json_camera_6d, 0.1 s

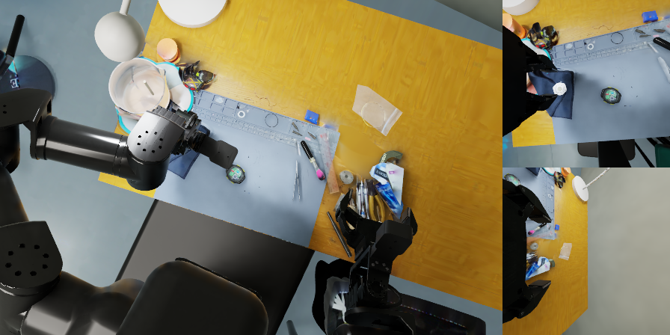R 245 55 1030, 23 -77 59, 95 30 2, 107. L -146 -74 1227, 1 0 100, -46 89 1, 48. Camera 1281, 0 -4 -100
{"right": {"position": [0.245, 0.055, 1.030], "rotation": [0.192, -0.560, -0.806, 0.954, 0.300, 0.018], "gripper": 0.107}, "left": {"position": [-0.146, -0.074, 1.227], "rotation": [0.888, 0.460, -0.010, -0.460, 0.888, 0.006], "gripper": 0.048}}

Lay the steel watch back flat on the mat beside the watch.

{"right": {"position": [0.245, 0.055, 1.030], "rotation": [0.192, -0.560, -0.806, 0.954, 0.300, 0.018], "gripper": 0.107}, "left": {"position": [-0.152, -0.062, 1.231], "rotation": [0.896, 0.444, -0.016, -0.444, 0.895, -0.038], "gripper": 0.048}}
